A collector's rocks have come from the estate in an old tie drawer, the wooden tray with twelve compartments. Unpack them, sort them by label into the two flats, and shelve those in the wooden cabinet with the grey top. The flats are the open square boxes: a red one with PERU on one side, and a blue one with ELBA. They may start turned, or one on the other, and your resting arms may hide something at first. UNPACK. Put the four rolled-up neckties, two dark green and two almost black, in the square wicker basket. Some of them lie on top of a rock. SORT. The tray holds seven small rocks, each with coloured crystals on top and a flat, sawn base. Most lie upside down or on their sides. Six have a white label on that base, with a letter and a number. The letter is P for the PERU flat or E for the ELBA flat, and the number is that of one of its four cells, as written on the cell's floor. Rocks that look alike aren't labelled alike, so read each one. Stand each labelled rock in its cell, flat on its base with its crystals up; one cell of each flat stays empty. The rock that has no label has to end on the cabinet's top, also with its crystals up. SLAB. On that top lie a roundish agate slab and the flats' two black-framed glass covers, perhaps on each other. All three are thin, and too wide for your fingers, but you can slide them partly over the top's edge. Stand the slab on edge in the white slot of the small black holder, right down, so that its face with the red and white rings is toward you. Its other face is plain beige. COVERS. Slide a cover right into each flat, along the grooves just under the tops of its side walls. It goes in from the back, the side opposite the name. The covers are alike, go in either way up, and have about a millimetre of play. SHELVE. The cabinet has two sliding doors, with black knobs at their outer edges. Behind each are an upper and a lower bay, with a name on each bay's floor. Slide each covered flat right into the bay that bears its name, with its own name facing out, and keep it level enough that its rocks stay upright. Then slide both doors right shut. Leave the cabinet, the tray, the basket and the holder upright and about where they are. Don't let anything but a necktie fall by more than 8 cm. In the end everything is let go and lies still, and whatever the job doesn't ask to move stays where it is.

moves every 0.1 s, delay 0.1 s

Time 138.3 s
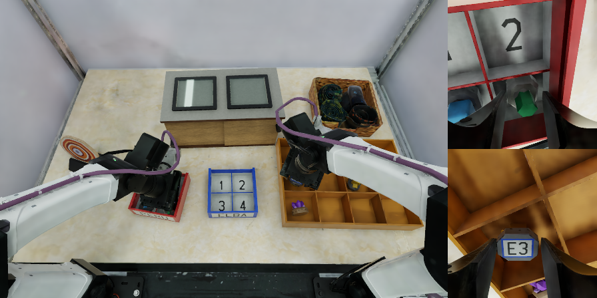C559 R550667324517592535590501456041 L459674308527594521594479474040

R500500499500500500491 L496492494
R501496497499500500491 L494479493497499502500
R502492495498500499491 L493467494
R502493495 L495467498
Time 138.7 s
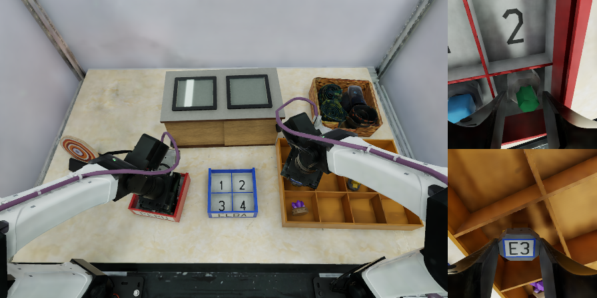C559 R550667324517592535590501456042 L457672305525595517594480474040

R502479494 L496459503
R502464495 L495457503
R500455499 L496458505501499500500
R497449506504500502490 L498460508503499499500
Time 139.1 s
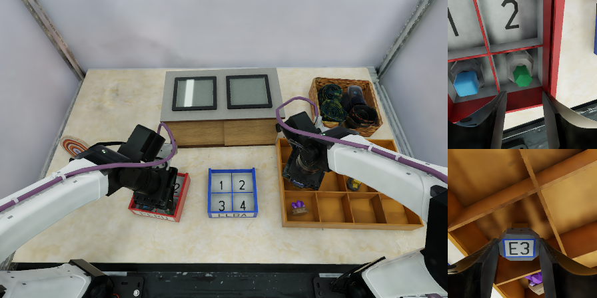C559 R550663323518593532590498455042 L457662307526595519594479474040

R498462505504500502490 L498473504
R500476499 L497483502
R502486496 L497488501
R501488497 L498488503
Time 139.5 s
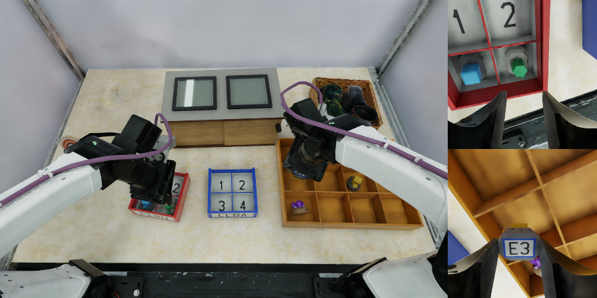C559 R550656324516593534590501455042 L457658307526595519594480473040

R500487500 L498488504
R500487501 L499488505503499499500
R499487502 L499489505503499498500
R499489503 L500492503
